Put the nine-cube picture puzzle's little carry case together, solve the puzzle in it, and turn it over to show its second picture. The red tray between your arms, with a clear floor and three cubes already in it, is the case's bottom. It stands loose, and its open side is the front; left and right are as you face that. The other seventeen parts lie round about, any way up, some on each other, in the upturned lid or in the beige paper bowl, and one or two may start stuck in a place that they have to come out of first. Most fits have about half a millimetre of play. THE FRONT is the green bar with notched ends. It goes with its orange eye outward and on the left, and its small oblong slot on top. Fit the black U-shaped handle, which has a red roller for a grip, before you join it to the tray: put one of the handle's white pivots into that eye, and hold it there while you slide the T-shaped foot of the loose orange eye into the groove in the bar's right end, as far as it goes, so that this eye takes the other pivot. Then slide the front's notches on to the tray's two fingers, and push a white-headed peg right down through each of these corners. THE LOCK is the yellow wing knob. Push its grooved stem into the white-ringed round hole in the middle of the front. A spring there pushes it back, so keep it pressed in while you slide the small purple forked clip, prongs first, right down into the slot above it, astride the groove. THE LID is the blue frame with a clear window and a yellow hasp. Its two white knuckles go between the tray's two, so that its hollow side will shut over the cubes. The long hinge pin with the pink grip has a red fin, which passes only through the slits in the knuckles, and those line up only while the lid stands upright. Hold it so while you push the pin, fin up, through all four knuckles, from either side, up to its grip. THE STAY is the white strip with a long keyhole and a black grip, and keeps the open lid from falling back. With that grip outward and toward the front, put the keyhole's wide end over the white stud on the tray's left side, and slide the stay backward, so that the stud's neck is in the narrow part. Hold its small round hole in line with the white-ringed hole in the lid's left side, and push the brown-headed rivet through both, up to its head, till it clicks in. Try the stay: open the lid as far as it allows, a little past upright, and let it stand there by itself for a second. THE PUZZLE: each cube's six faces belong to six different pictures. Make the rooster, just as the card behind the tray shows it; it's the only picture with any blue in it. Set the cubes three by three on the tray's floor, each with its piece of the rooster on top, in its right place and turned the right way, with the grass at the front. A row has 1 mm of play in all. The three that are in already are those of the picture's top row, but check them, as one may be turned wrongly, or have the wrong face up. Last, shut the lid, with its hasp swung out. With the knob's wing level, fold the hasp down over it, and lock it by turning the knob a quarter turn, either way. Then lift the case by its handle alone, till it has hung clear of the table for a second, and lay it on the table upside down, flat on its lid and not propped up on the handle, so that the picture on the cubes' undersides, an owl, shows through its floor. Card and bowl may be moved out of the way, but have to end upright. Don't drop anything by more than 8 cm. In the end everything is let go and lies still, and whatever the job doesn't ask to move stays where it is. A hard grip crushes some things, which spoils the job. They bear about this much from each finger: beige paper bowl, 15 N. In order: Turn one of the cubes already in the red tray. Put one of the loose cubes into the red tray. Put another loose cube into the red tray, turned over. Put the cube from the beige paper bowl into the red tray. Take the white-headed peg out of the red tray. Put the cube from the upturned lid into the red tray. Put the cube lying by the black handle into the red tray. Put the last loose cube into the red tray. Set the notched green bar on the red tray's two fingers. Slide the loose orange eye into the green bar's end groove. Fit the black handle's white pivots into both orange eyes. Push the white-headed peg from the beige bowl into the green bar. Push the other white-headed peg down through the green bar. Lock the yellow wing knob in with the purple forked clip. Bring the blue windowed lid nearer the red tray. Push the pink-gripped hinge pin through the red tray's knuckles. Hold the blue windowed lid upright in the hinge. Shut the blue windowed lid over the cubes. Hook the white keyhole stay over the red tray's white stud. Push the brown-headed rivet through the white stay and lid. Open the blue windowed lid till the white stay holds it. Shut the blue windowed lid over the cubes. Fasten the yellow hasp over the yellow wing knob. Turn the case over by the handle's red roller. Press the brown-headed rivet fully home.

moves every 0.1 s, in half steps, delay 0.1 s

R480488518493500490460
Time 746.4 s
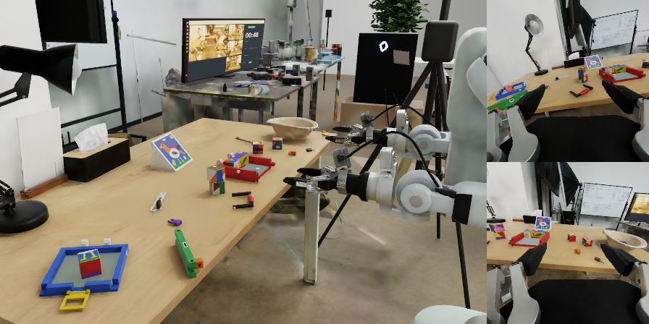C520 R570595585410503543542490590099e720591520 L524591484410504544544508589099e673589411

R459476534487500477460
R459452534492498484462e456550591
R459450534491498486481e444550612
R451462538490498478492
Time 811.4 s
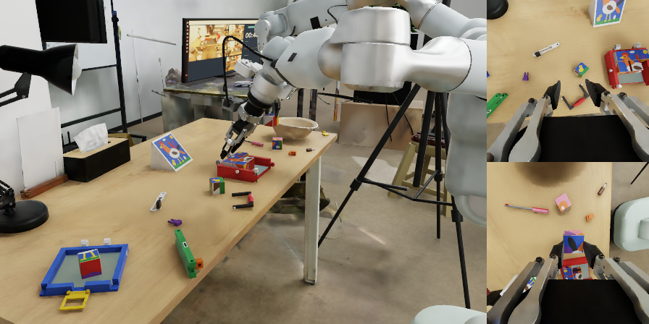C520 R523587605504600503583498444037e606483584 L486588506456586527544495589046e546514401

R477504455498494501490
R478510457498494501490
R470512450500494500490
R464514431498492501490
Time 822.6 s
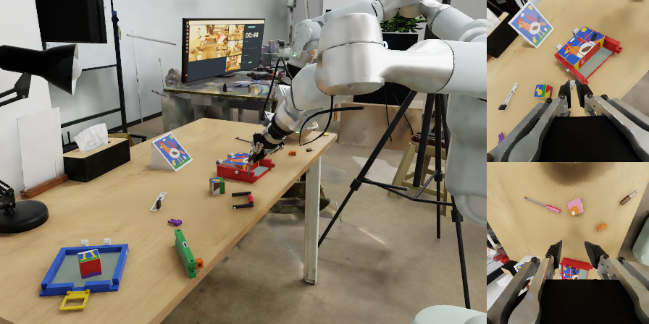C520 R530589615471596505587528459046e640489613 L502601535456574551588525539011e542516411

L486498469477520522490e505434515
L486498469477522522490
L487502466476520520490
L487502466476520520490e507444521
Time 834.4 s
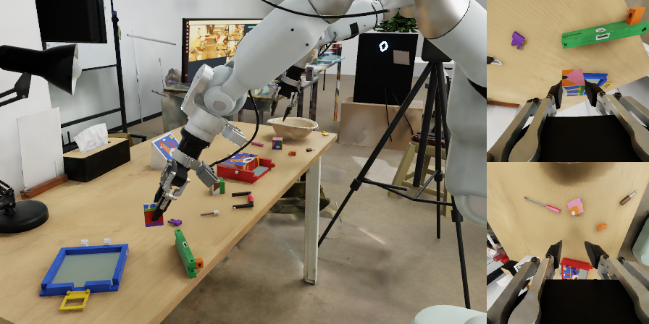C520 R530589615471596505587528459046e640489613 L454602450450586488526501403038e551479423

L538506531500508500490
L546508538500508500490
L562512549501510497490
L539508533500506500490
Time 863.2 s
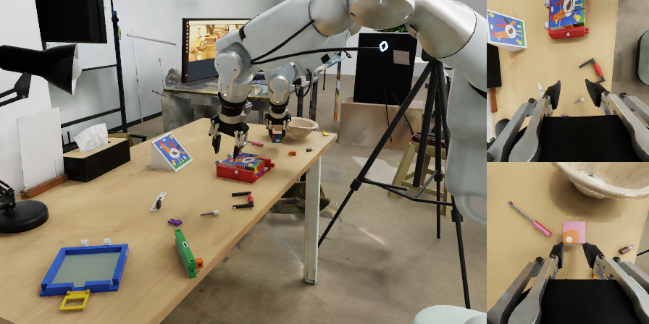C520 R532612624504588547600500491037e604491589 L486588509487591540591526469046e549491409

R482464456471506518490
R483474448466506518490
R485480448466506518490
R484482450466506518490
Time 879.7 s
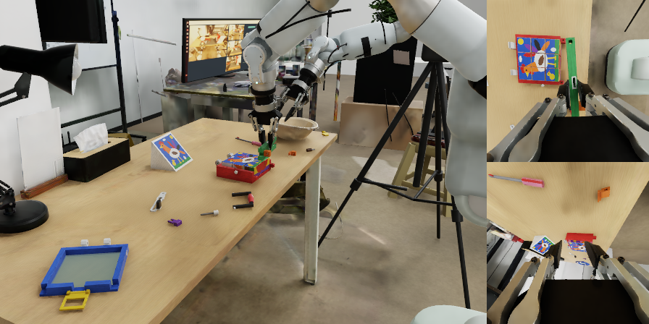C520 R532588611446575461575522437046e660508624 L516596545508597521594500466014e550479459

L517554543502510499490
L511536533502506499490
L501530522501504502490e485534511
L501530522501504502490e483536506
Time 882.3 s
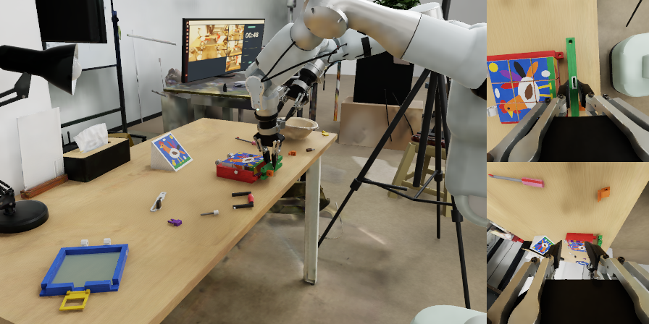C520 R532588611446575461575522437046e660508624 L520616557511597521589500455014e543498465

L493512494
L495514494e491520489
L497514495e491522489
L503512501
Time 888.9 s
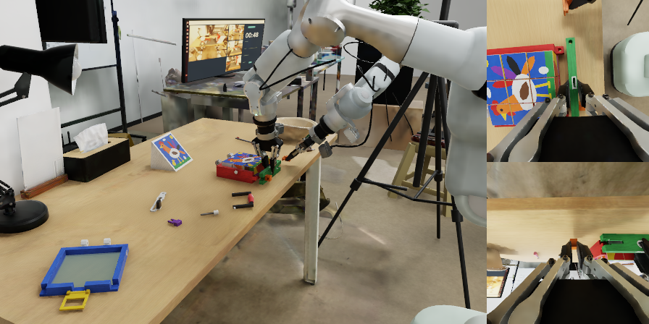C520 R537617581438572531457502410013e638530620 L519619556510597521589500455014e541501464

R493504479
R493502481
R495502485
R495502485500502500490
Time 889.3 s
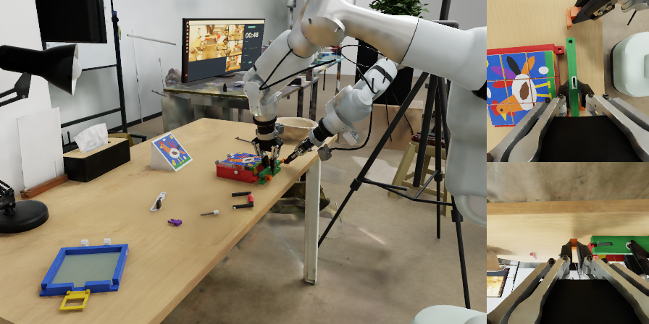C520 R536618578438572532456502410013e634532619 L519619556510597521589500455014e541501464

R496502486
R495502485
R496502491
R498502496e489490496
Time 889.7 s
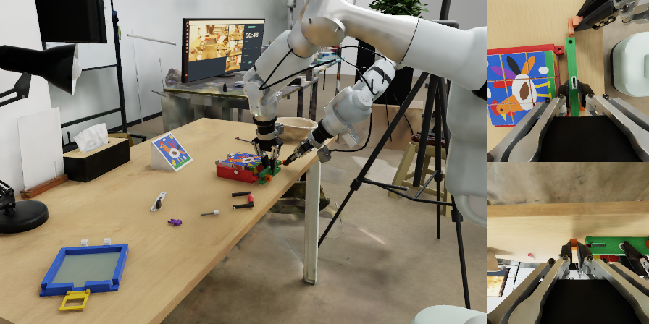C520 R535618575438572532456502410013e631533617 L519619556510597521589500455014e541501464

Re492488497
hold
hold
hold
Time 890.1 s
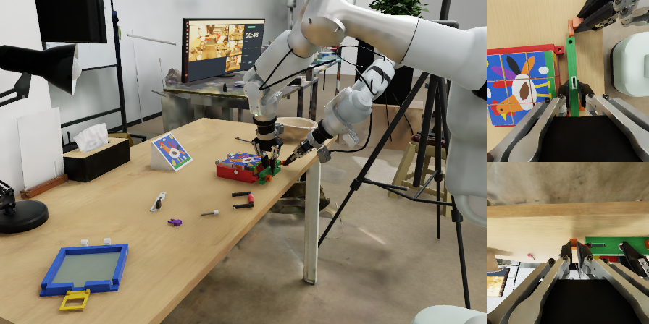C520 R535618575438572532456502410013e630532617 L519619556510597521589500455014e541501464

hold
R498500496
R497502495
R497500493
R498502492
R500502496
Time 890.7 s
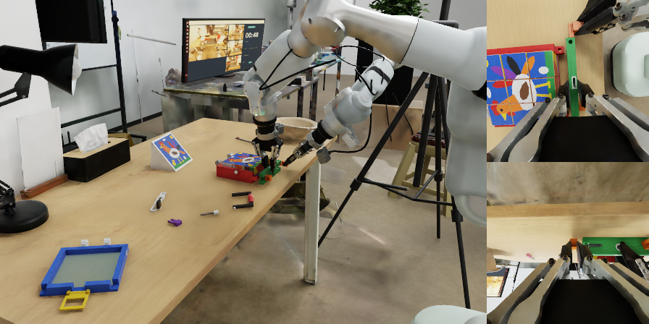C520 R535618573438572532456502410013e629532617 L519619556510597521589500455014e541501464

hold
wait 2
R500500500
R498500496
R496500495
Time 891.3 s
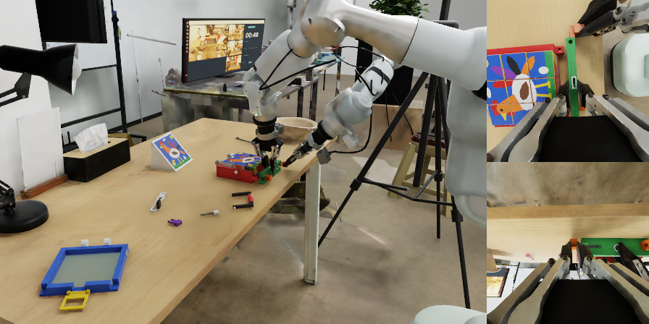C520 R535618573438572532456502410013e628532616 L519619556510597521589500455014e541501464

R497498493499500503490
R497498493
R498500490e483486492
R495500489e481484491
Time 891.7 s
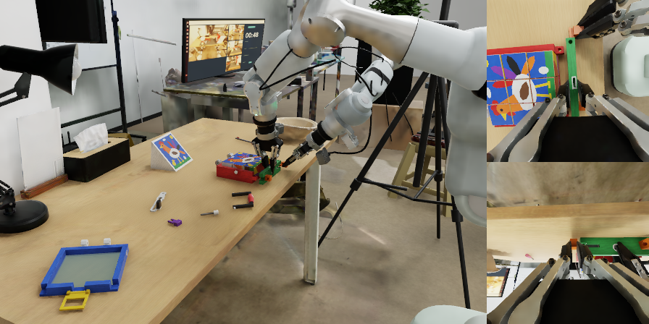C520 R534619572438571532455501411013e627532616 L519619556510597521589500455014e541501464

R494498492
R496498495
hold
hold
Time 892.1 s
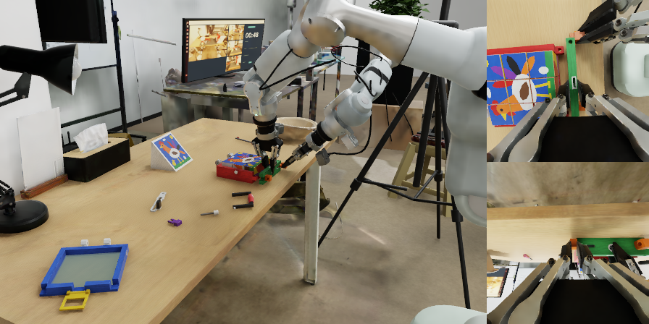C520 R534618571437571532455501410013e625530615 L519619556510597521589500455014e541501464

hold
R499500498
R498498496
R496498495
R496500495
R496498495e486486493
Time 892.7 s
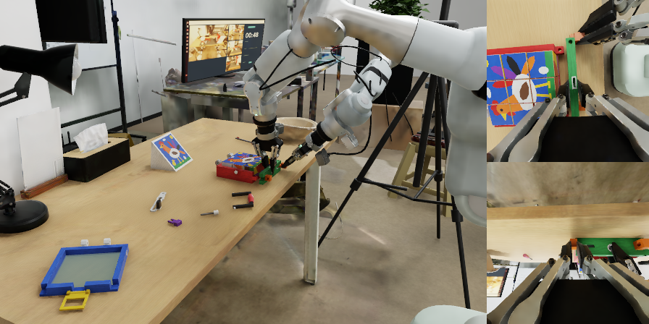C520 R533618570438571532456501410013e624530614 L519619556510597521589500455014e541501464

R497498495e486482493
R495498494
R493500490
R493498490
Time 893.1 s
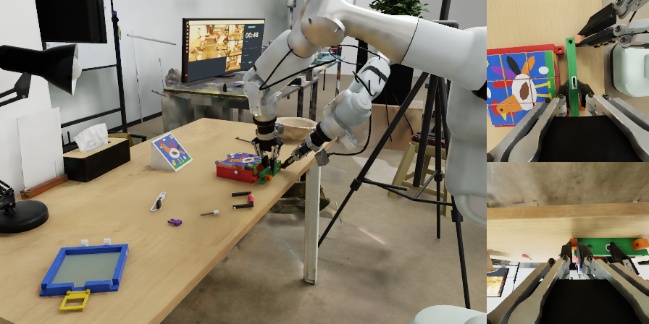C520 R533618569438571532455501410013e622528613 L519619556510597521589500455014e541501464

R494498492
R497498493
R497498495e491490495
Re494490496
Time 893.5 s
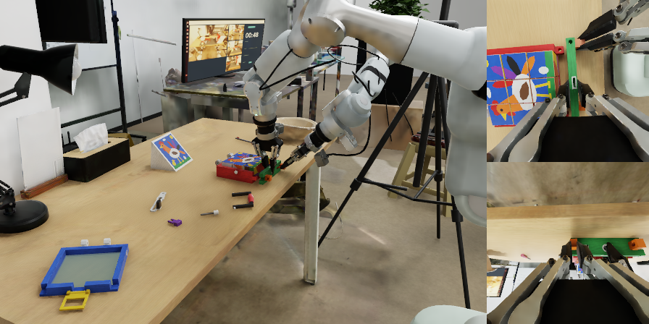C520 R532618568438571532455501411013e621528612 L519619556510597521589500455014e541501464

hold
hold
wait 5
R497498499500500500514
R497498499500500500510
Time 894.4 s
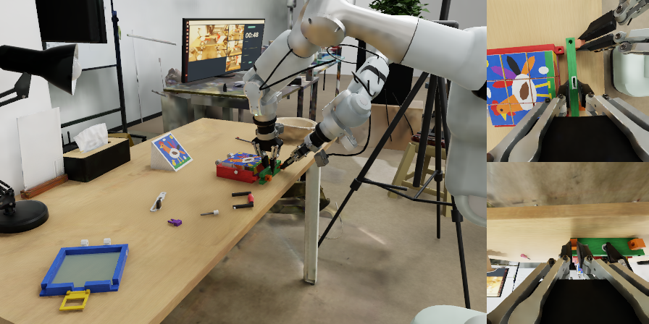C520 R532618568438571532455501410014e620527612 L519619556510597521589500455014e541501464

R500500500500500500507
R502504504
R503504503
R503504503
R522480505 L502500499499502498514
R542458505 L502500499499502498507
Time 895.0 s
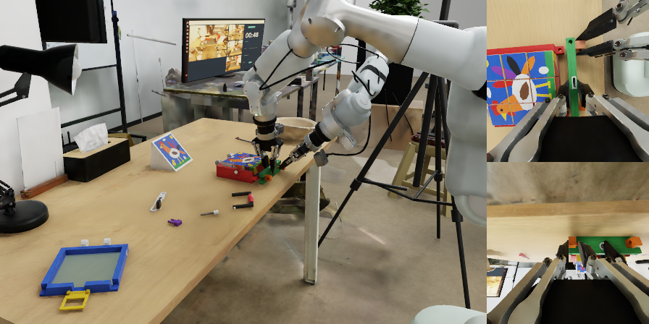C520 R533617568438571532455501411021e621525613 L519619556511597521589500455015e541501464

R529464500e518464510
R517470518497496499500e535462519 L493478494501498502540
R519468546497496497500 L491460489501496502540
R526462565497498497500 L490452487501494502540
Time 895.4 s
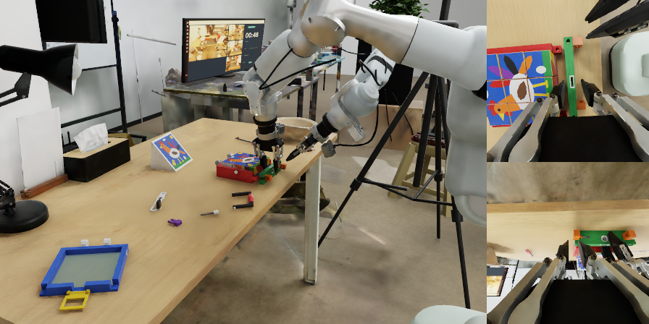C520 R538610572438572530457500410021e629520616 L519616554511597521590500456050e541500463

R518474540 L491464495501496502540
R518474540497500499500 L497478493498488501536
R524470546495498498500 L491484486497480503524
R524462562495498498500 L488482484496478506510
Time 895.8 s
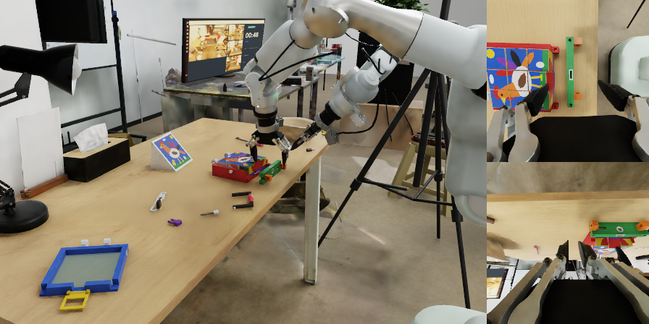C520 R542604582438574527458499409021e643516622 L518612552508598520593500464096e542496460

R518474540 L493486490497486503500
R517472541497500499500 L498488492499486503500
R524470546497498497500 L496490486497478503500e510472498
R524460562496498500500 L497490484497476503500e514466502
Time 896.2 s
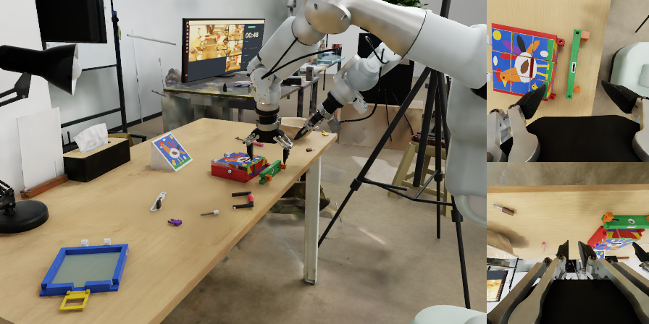C520 R546598592439576524460497408021e658514624 L517610549503598519598502478097e542493457

R516472539e563510504 L494492487497486503500
R515474542497500499500e558514502 L495496485497486503500
R521468550497498497500 L492494484498478505500e518466510
R521460565496500500500 L494494483498476505500e526454519
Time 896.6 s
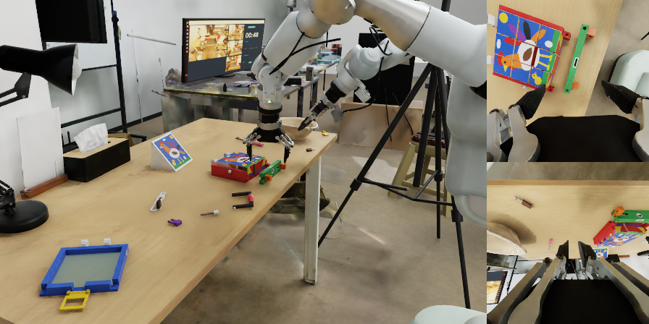C520 R551593601440578521462496408021e672515625 L516609546498598518600504493097e545488458

R511470543 L491494486498486505500
R505486520 L492494482498480505500
R501496502 L491494476499468507500e526460514
L491494471498464510500e528458513
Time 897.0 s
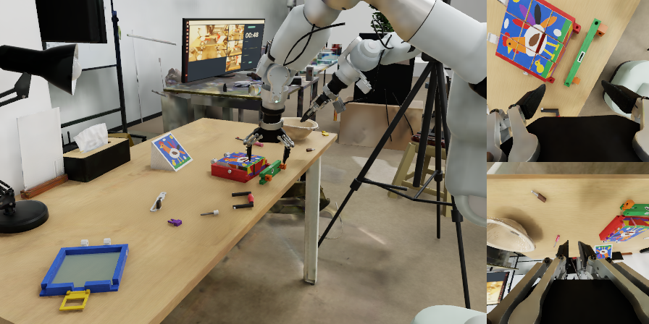C520 R552589606440577520462494408021e679516624 L514609542491598516599508511097e548482460

L490494469498464510500
L491496471500464509500
L491496471502464510500
L492496473504466509500
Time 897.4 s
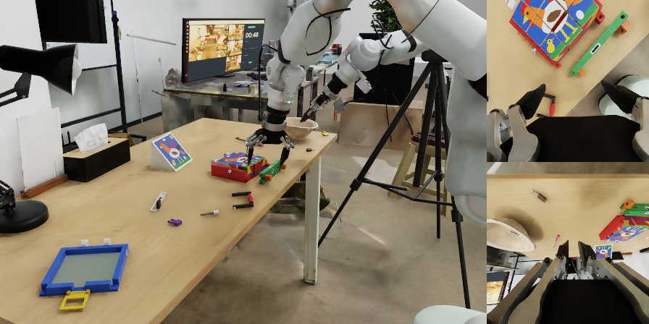C520 R552589606440577520462494408021e679516624 L511608535480597511591515538097e552477460

L494498472504466509500e511484495
L490498474505464511500
L492500473505464511500
L493500475508466512500e480518465
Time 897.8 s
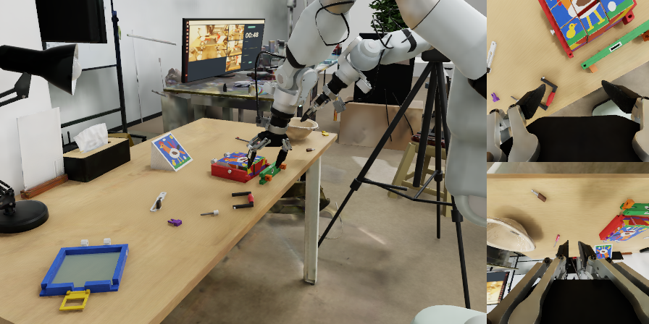C520 R552589606440577520462494408021e679516624 L510608528470595508576519562097e552475458

L493500475508466512500e468532451
L501506478512464508500
L501506482513466509500
L495506476511466510500e472540462
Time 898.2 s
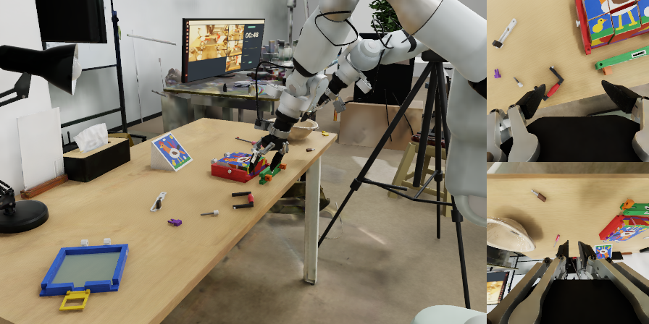C520 R552589606440577520462494408021e679516624 L508608521460591505555520581097e548480452

L495508476512466512500e463556453
L500512480516466510500
L501510482514468511500
L494508477514468511500e473556466
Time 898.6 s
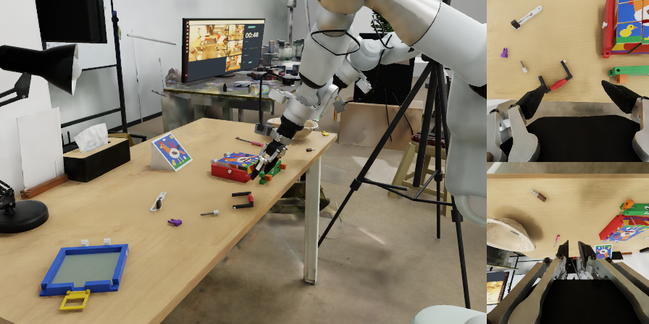C520 R552589606440577520462494408021e679516624 L506609515450587501531516594097e543488445

L494510477515468513500e469570457
L500516480518470510500
L503512488515476509500
L496506486511480510500e485550476
